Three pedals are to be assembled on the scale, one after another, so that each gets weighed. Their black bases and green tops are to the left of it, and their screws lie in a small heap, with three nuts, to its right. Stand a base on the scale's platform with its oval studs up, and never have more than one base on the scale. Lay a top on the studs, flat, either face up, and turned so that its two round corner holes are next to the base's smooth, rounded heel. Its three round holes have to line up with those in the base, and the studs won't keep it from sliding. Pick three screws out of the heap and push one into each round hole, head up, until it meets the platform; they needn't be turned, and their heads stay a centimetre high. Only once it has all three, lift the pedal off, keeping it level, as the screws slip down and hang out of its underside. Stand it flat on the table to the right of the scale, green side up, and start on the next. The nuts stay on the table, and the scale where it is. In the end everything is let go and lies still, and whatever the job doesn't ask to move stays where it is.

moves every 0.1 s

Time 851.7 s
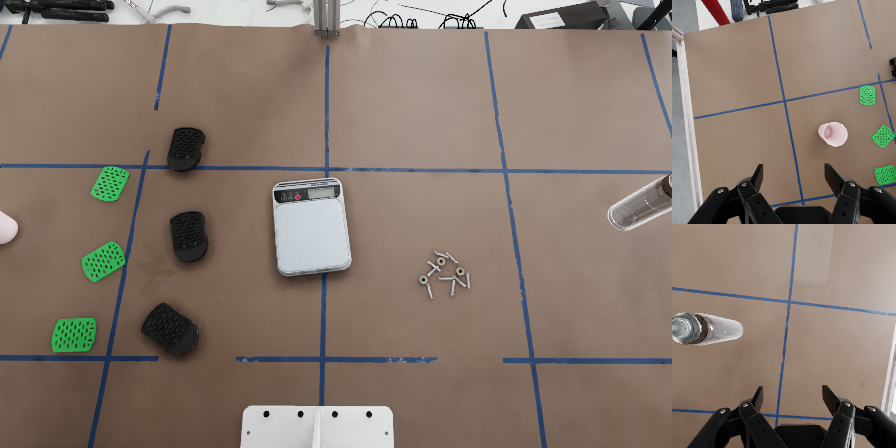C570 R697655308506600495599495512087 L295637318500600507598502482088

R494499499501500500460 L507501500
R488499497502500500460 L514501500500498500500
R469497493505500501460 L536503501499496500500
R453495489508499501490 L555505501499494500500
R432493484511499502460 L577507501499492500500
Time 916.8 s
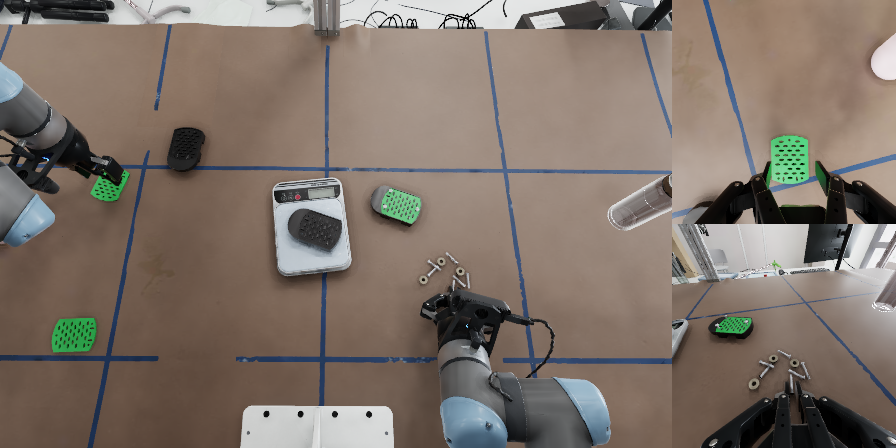C570 R560697286518571568597500475012 L380696344500600500404500527067

R500498499500500500487 L503518496
R500498499500500500487 L503512498
R500498499 L503508499
R498493500498503501493 L503504499
R496488502496505502493 L503502500
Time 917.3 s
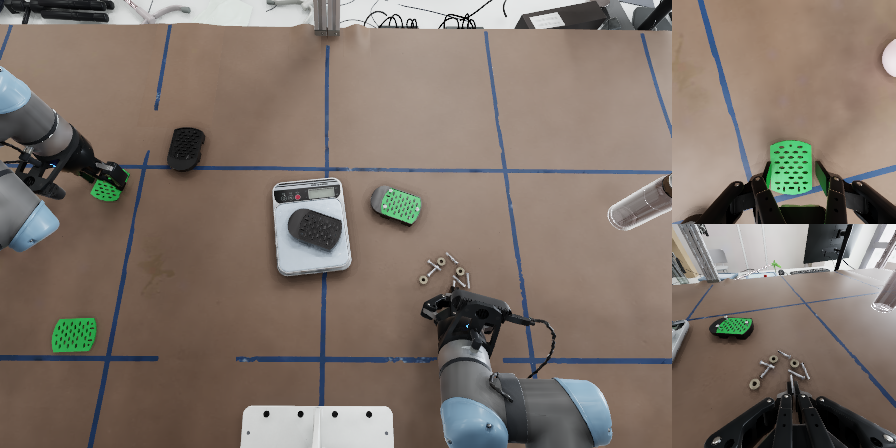C570 R560697286518571568597500475006 L380700343500600500404500527067

R490481508487517505493 L503501500
R483474515479527508493 L503501500
R474472522470541516493 L502501500
R466470528463553523493 L502500499
R459470532461561532493
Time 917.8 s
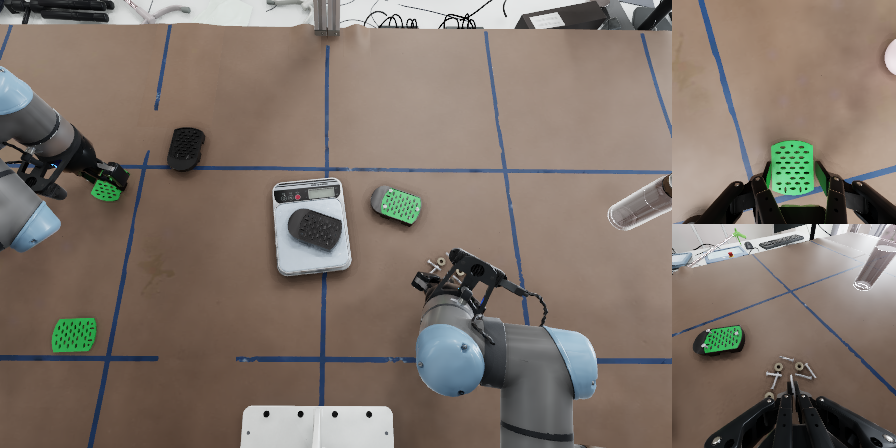C570 R555690291527587542583501445006 L381700343500600500404500527067

R453469534462566539493
R450469537467568546493
R447469539472569551493
R447469542480567556493
R448470543486566559493
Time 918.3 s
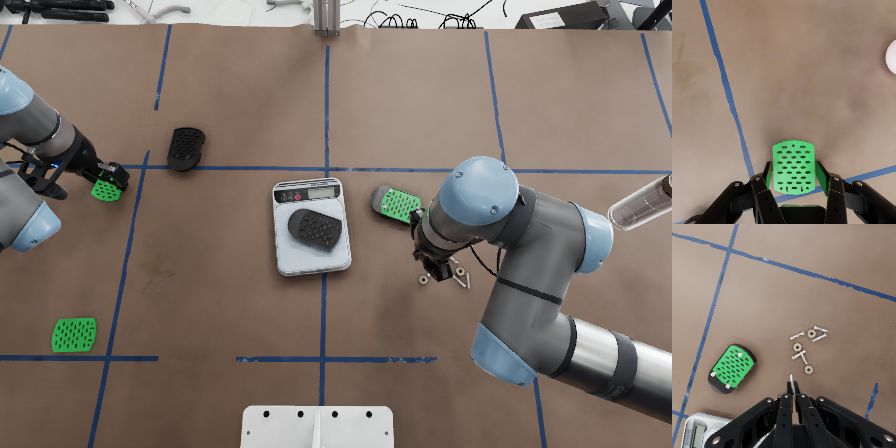C570 R541683300498600503532503405006 L382700343500600500404500527067

R454472541493558559493
R459474538499552558493
R468479531503540548493
R476483525505531540493
R485488516504521528493
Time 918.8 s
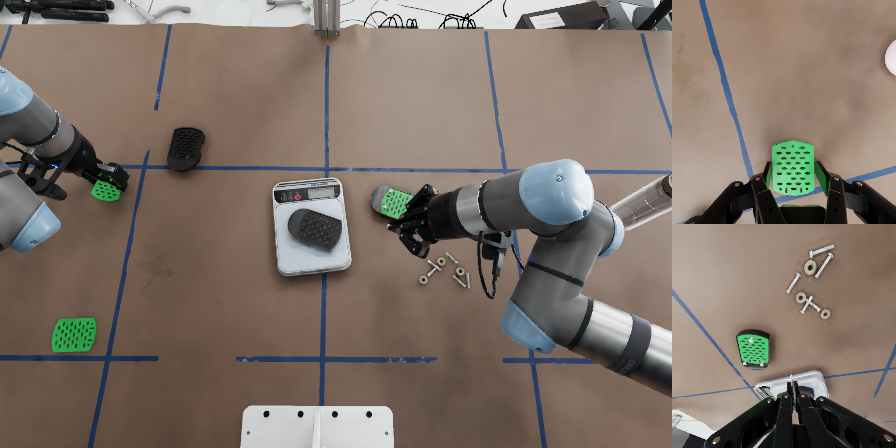C570 R528676312446583517473502404006 L381700343500600500404500527067

R491493509502512517493
R496496505501507509493
R498499502500503505493
hold
hold
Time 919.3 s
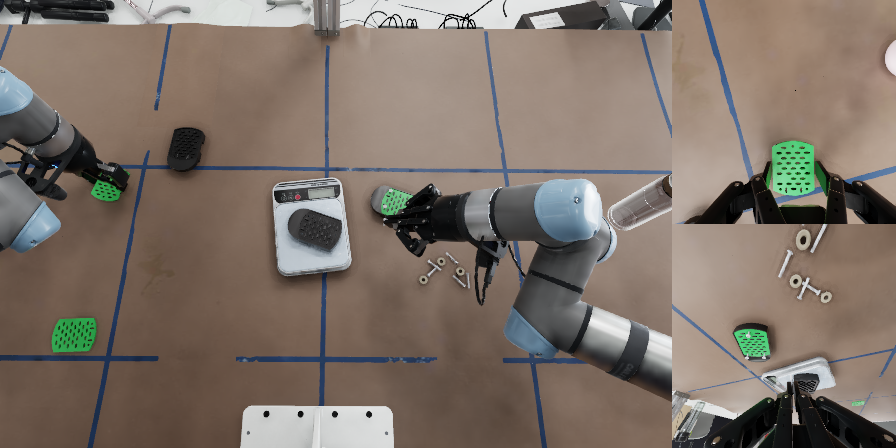C570 R526674314439576523465500406006 L381700343500600500404500527067

hold
hold
hold
hold
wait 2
L500500501500500500495
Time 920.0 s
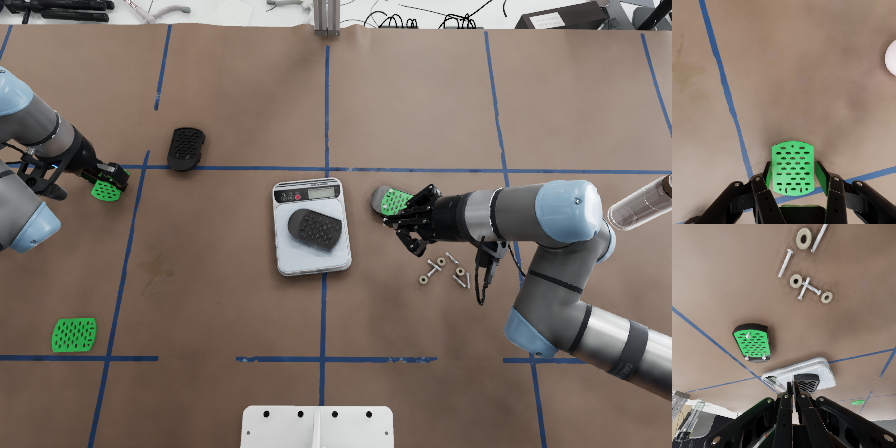C570 R526675314438575523465500406006 L381700343500600500404500527067

L500500500500500500495
L500500500500500500495
hold
L500500500500500500489
L500500500500500500491
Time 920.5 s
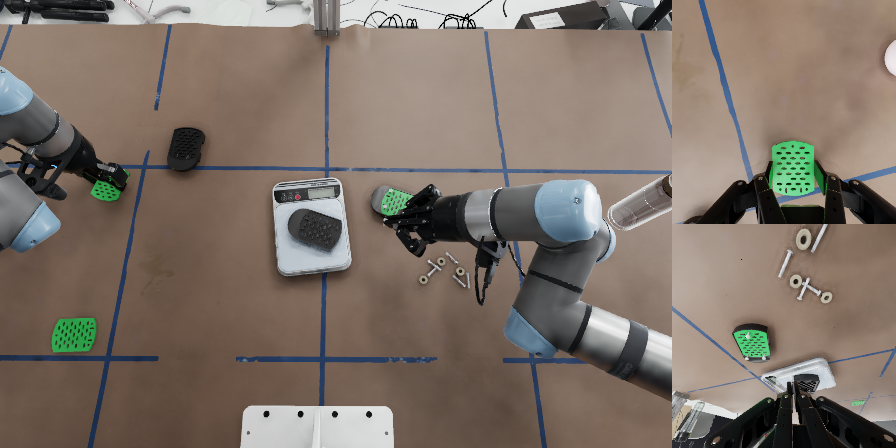C570 R526675314438575522465500406006 L381700343500600500404500527062

L500498500500500500491
L500496501500500500491
L503488500500499500493
L506479499500497500493
L520473495500491500493
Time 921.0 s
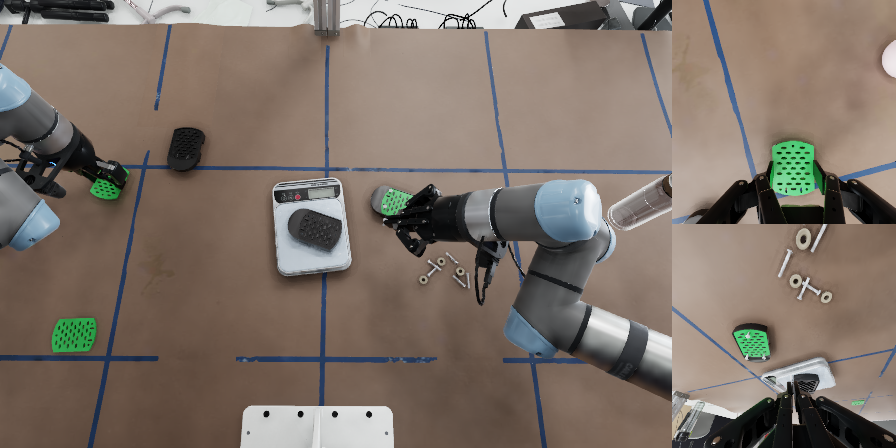C570 R526675314438575522465500406006 L382698343500600500403500526060

L533469490500484500490
L556471484500474500490
L575475479500465500490
L592479475499458500490
L601482473499454500490
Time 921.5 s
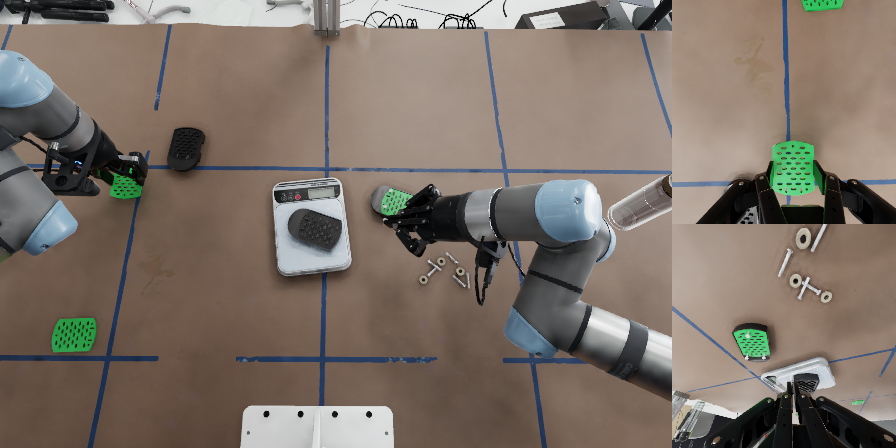C570 R526675314438575523465500406006 L399689339500600500400500498060

L606484471499452500490
L609485470500451500490
L610486470500451500490
L610486469500451500490
L608489470500454500490
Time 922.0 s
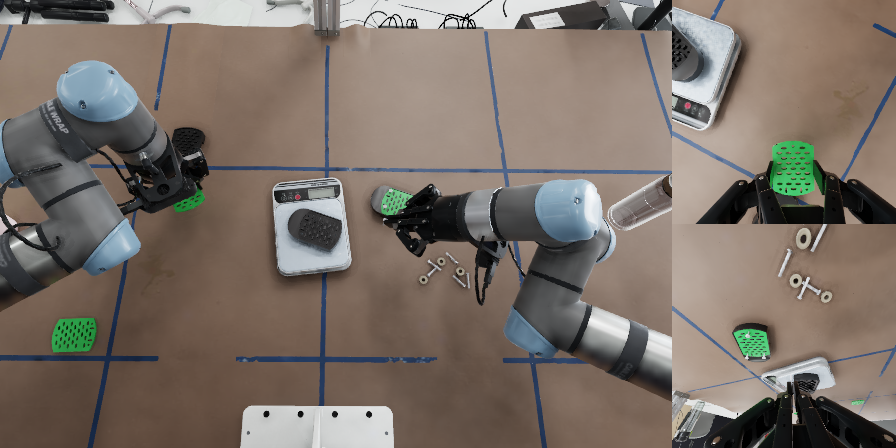C570 R526675314438575523465500406006 L428685331500600500412500453060

L606492470500458500490
L603496471500462500490
L600499472500466500490
L598502473500469500490
L597504473500470500490
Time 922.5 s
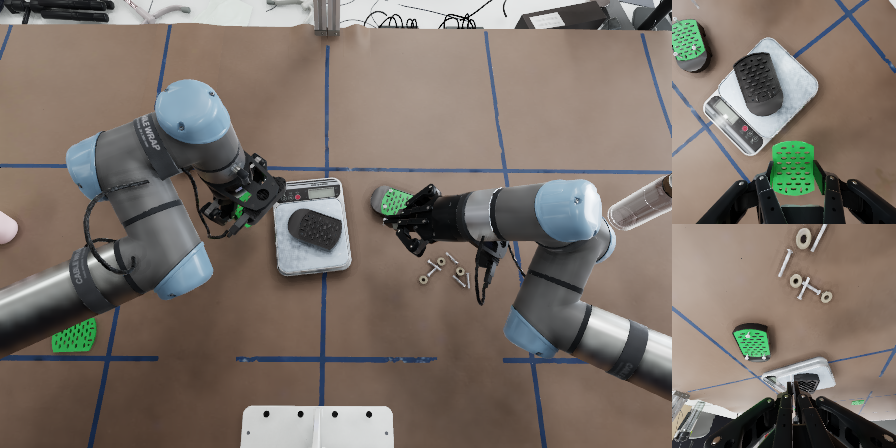C570 R526675314438575523465500406006 L459684323500600500438500421060

L590504474499473500490
L584504476499475500490
L567503480499480500490
L552503484500485500490
L534502489500490500490
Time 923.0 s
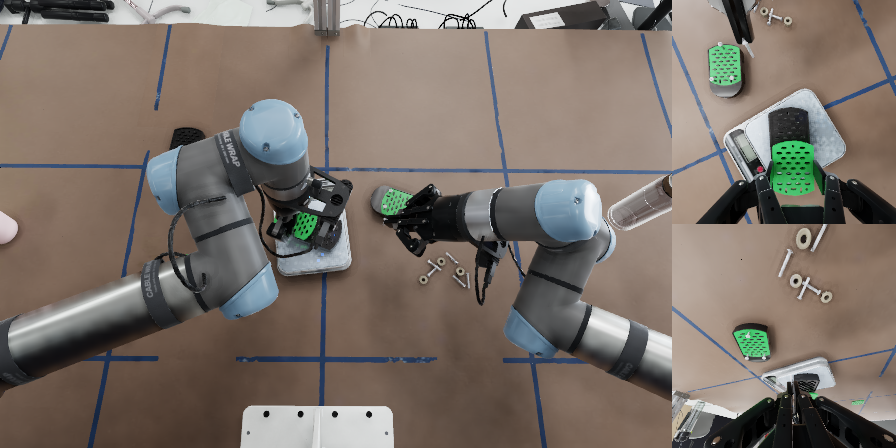C570 R526675314438575523465500406006 L485684316500600500462500408060

L520502493500494500490
L511502495
L505501497
L503501497
L502501498
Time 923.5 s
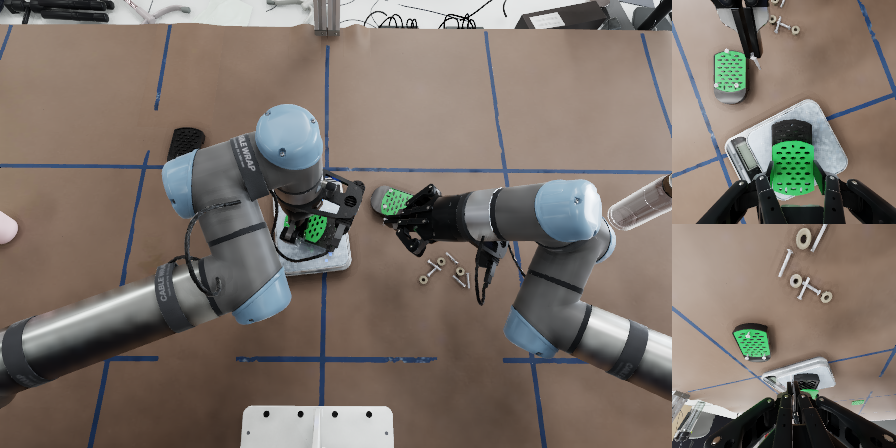C570 R526675314438575523465500406006 L489685315500600500465500406060

L501501498
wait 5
L502500500
L503500499
L509501498
L514501496
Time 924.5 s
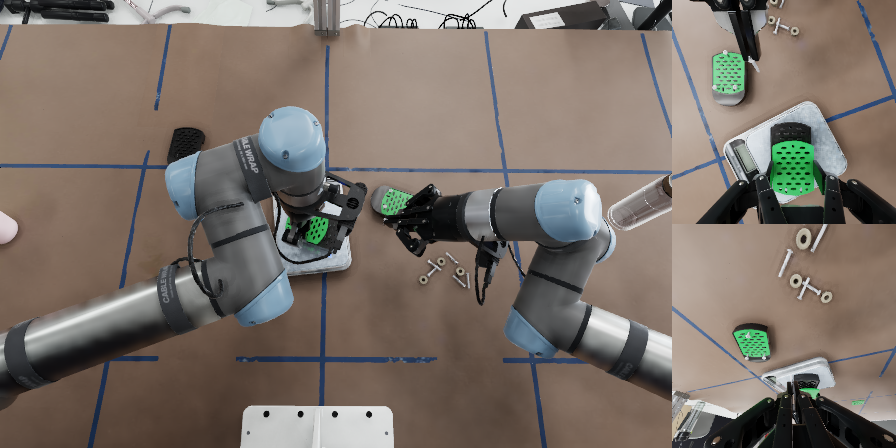C570 R526675314438575523465500406006 L489685315500600500465500406060

L518502495
L520503495
L518504496
L514505497
L510506498
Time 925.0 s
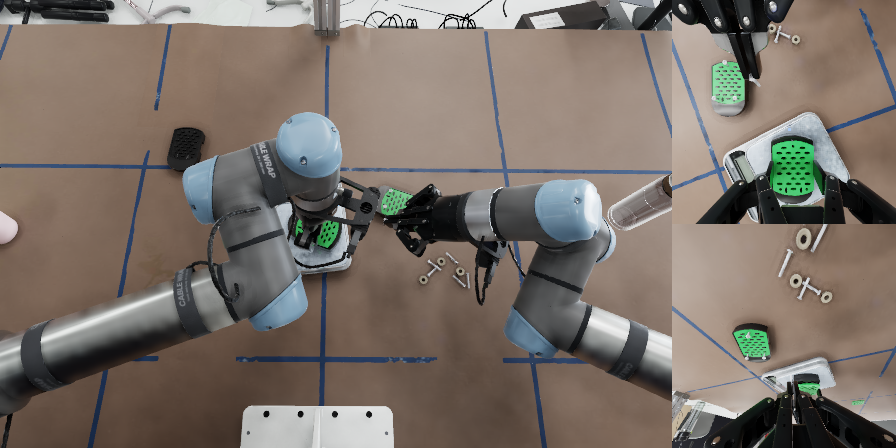C570 R526675314438575523465500406006 L495686313500600500465500406060

L506506499
L503505499
L501503500
L500502500
hold
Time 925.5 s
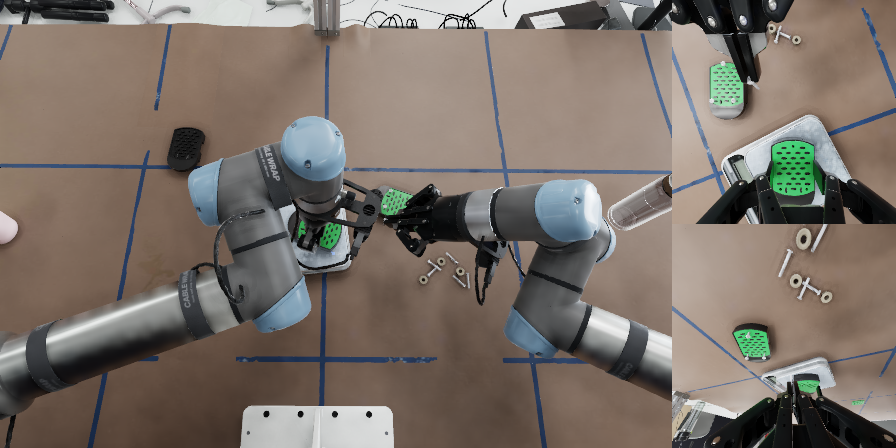C570 R526675314438575523465500406006 L496687313500600500465500406060

hold
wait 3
L499501500500499501514
L499501500500499501512
L499501500500499501512
L500500500500500500512
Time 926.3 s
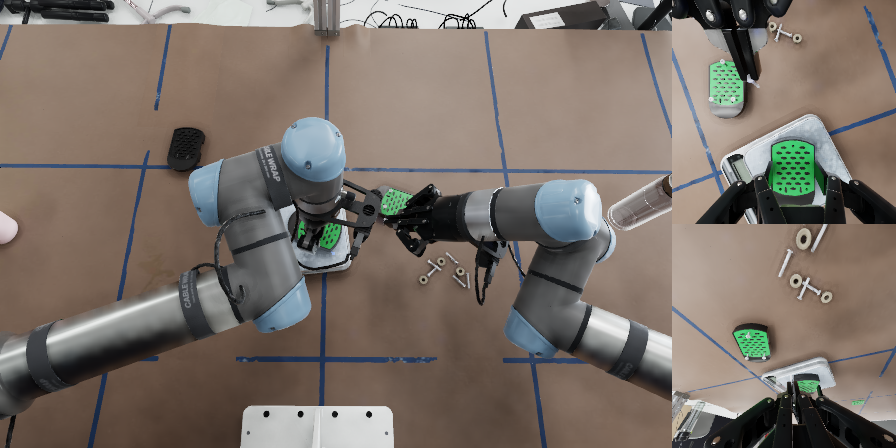C570 R526675314438575523465500406006 L495688313500600500466500406068

R495500501 L501497500500500500509
R489500502 L501494500
R473500505 L497489497500498499500
R458500508 L494484494499495497500
R437501511 L481485486499487494500
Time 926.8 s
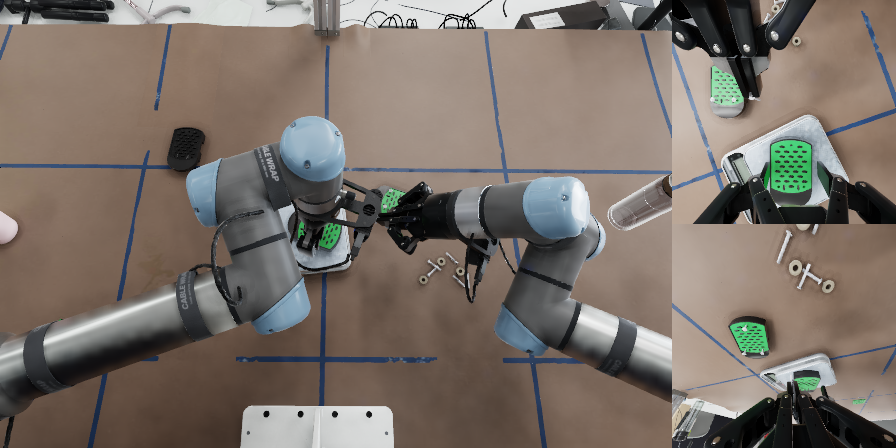C570 R521675315438575523465500406006 L495686312500600500468500405071

R422501514 L469488479498479492500
R417502514 L455494470498470488500
R416504514 L445499462498464485500
R429507511 L438503457499459483500
R442509509 L434505452500457482500
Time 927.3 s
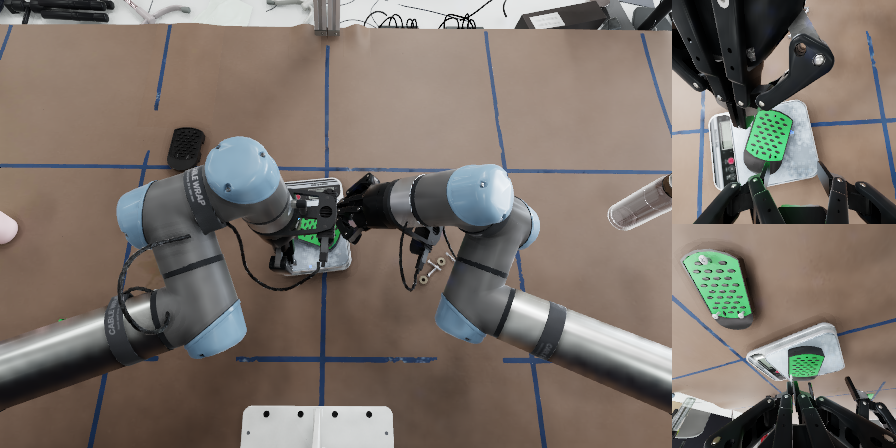C570 R500675319438575523465500406006 L483685304511599500494501400071

R461510506 L432506450502455482500
R476509503 L431506450504454482500
R487507501 L435505454505457483500
R493504500 L440505457506460484500
R496502500 L452503466505468487500
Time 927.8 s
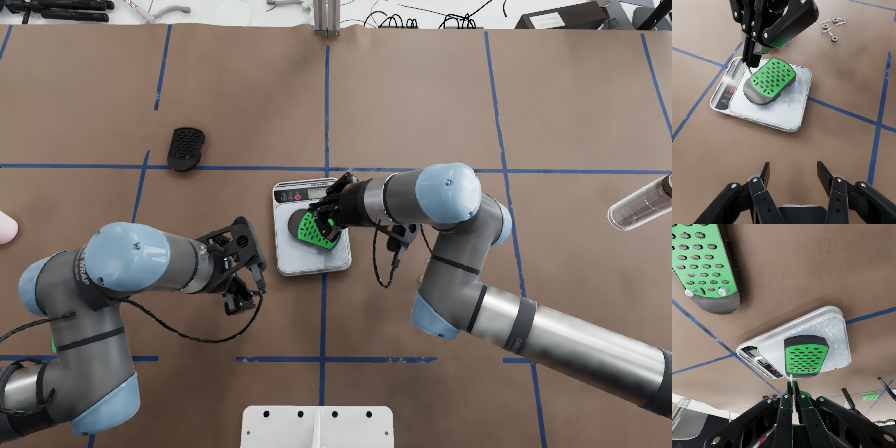C570 R490678321438576523465500406006 L461688289527595514543501410071

R497501499 L463501474504476490500
R498500499 L476500484503484493500
L486499490502491496500
L493498495501495498500
L497498498
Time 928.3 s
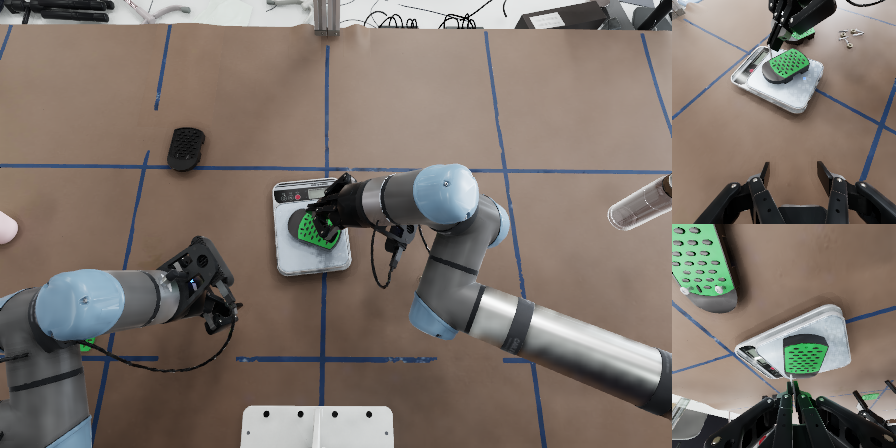C570 R490678320438575523465500406006 L454689284530593521558500418071

L499498499
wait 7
R500502500
R500502500
R499503500
R499505499
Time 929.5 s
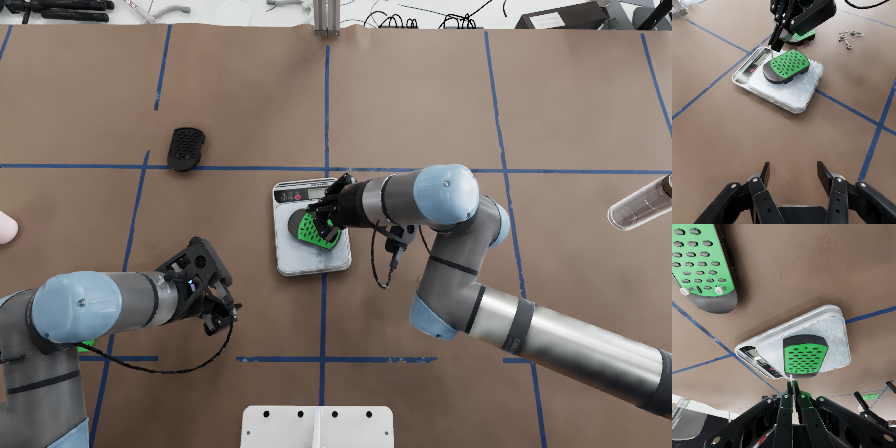C570 R490678320438576523465500406006 L454688283530593522558500419071

R498505498
R497504498
R497503498
R498502499
R498501499
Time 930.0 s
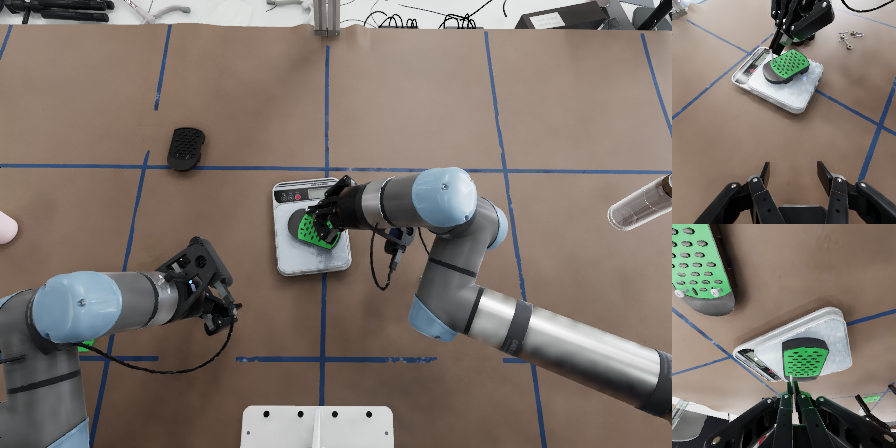C570 R490680320439576523465500406006 L454688283530593522558500419071

hold
R498501499
R498502499
R498503500
R499504500
R499504500
R499503500
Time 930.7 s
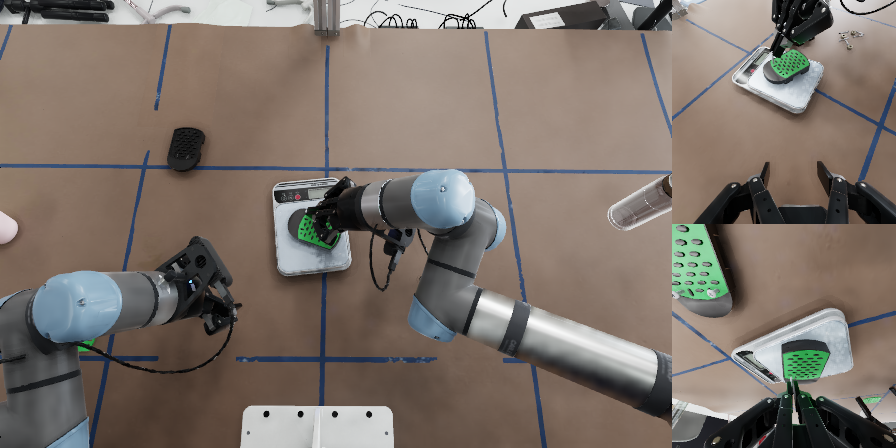C570 R490681320438576523465500406006 L454688283530593522558500419071

R499502500
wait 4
R499500499
R500501500
R500503500
R500504500
R500504500
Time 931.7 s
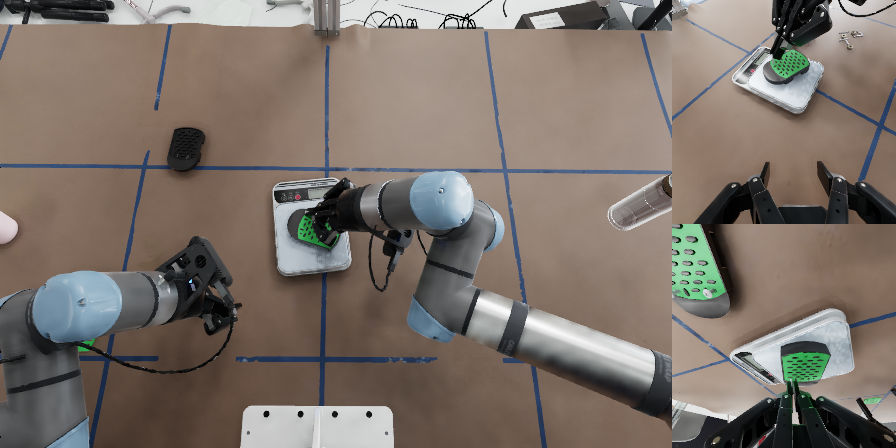C570 R489682320438575523465500406006 L454688283530593522558500419071

R500503500
R501502500500500499514
R501501500500500499508
R502497500500500499508
R502493499500500499508
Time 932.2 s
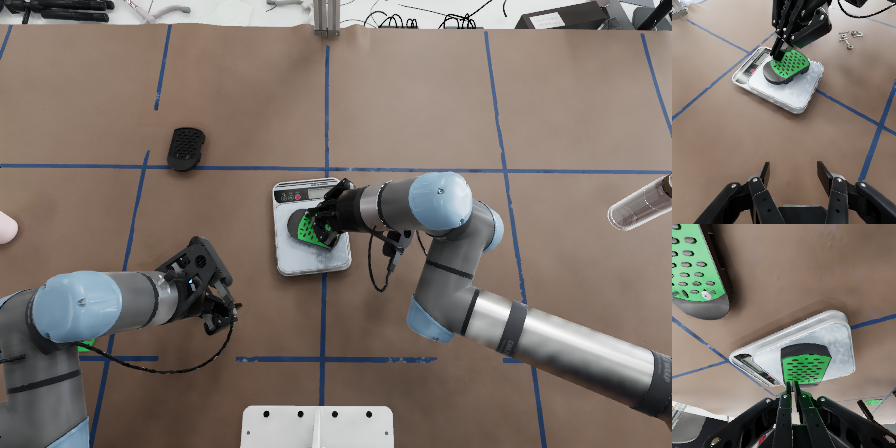C570 R489683320439576523465500406013 L454688283530593522558500419071

R510487496499496494500
R519484493497491489495
R536485488495479477500
R551487484493469467500
R565492478496455460500
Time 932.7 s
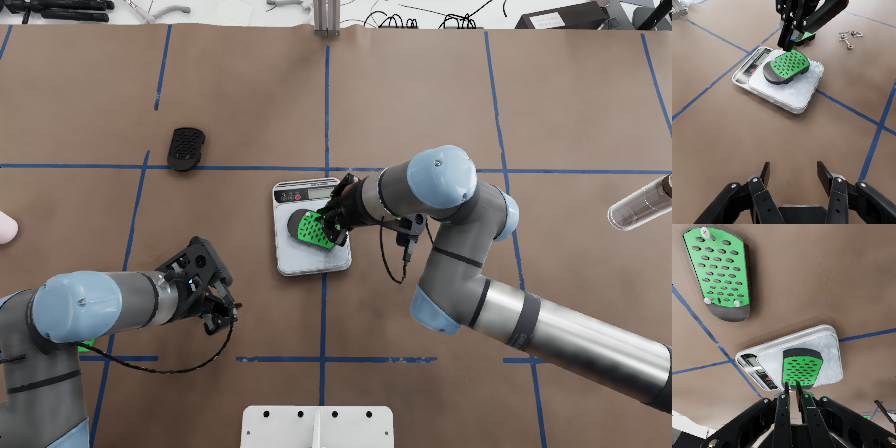C570 R496680317450586512480502402013 L454688283530593522558500419071

R575495475499445456500
R580498473504435457500
R584501472508429459500
R586504472514424462500
R587506472519421465500
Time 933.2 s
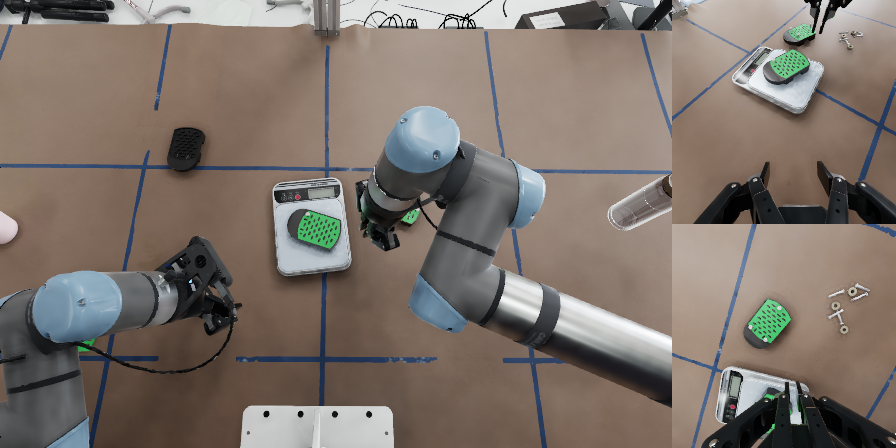C570 R519680309490599499544503410012 L454688283530593522558500419071

R589509472525419468500
R588510473529418472500
R585511475534419478500
R582512476537420484500
R579512476539421492500
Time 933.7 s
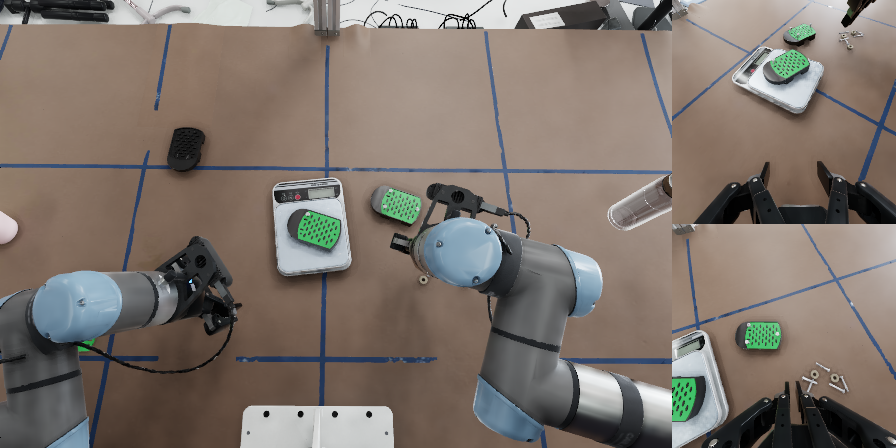C570 R545685301505595530597502477012 L454688283530593522558500419071

R575512476540424498500
R559507481531442501500
R555506481528447506500
R554508481526449509500
R547508484521457509500
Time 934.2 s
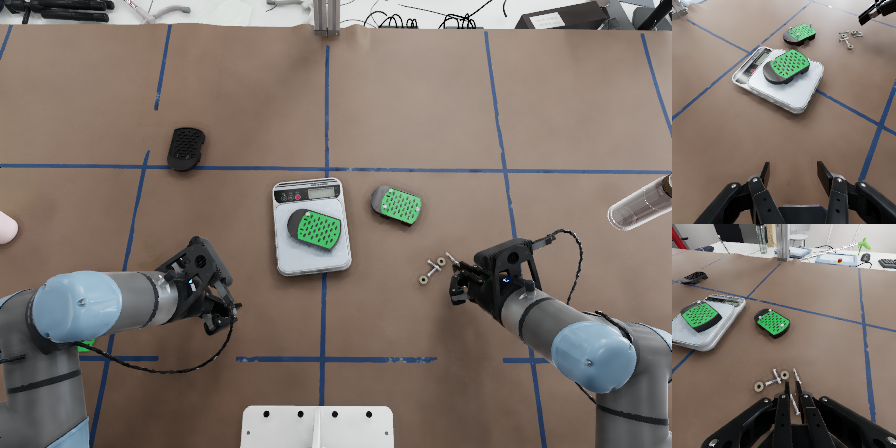C570 R561688296478582553593501537012 L454688283530593522558500419071

R540507486518464509500
R530504490512475506500
R520502494508485504500
R512501497504492502500
R506500498502496501500
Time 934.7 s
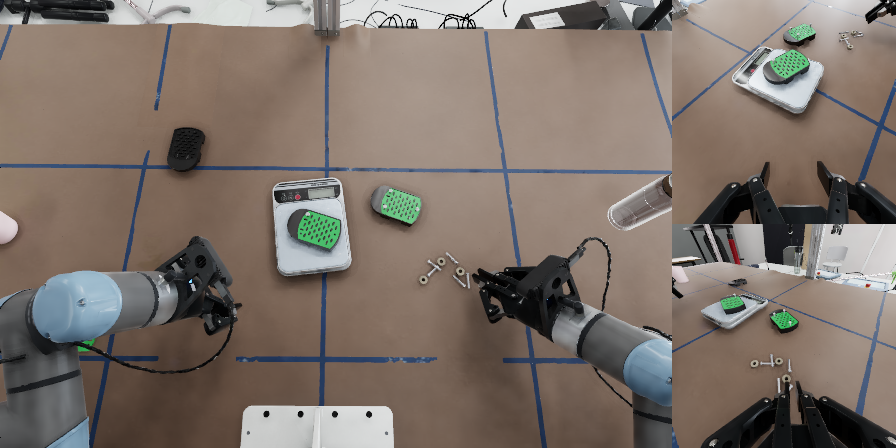C570 R570690293456571554578500563012 L454688283530593522558500419071

R503500499
R502500499
hold
hold
hold
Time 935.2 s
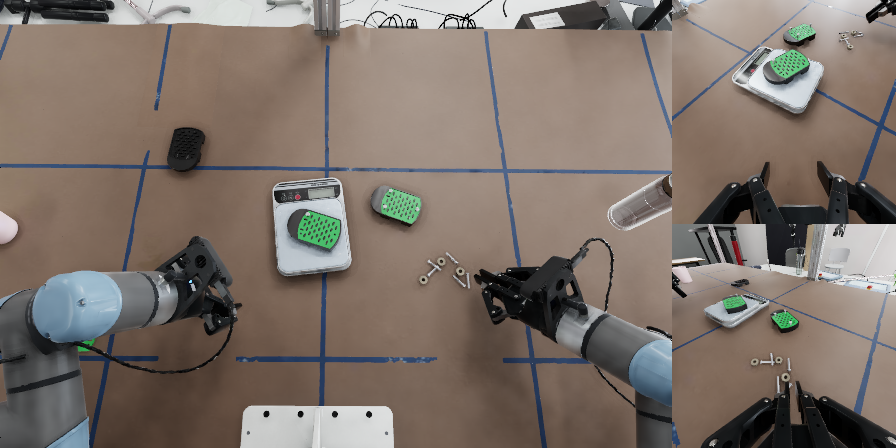C570 R571690292455571554577500564012 L454688283530593522558500419071

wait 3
R496501504
R493502507
R485505516
R478509525500499500500
R475513529
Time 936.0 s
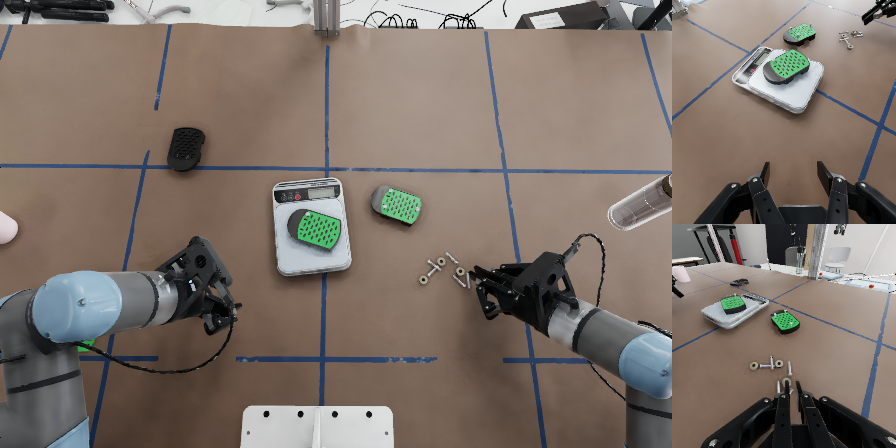C570 R568691295455571554577500564012 L454688283530593522558500419071

R474516530500498500500
R480516524
R486515517
R491512511
R495508506
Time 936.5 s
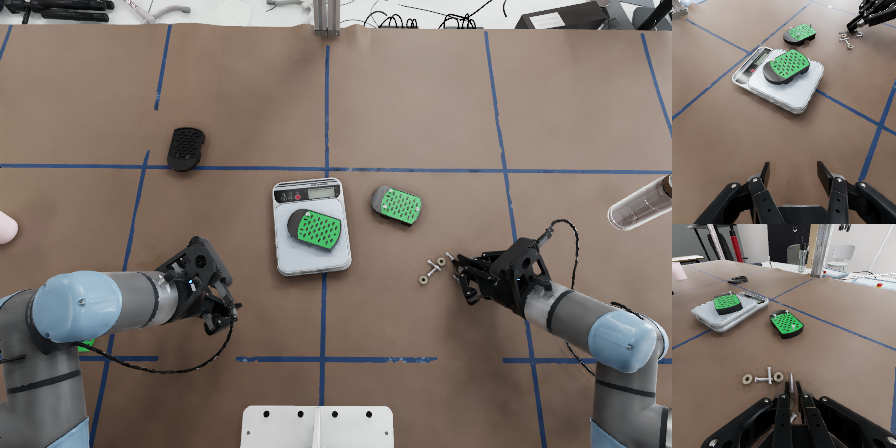C570 R563696301454571553576500565012 L454688283530593522558500419071

R497505504
R498502503
R499501502
hold
hold
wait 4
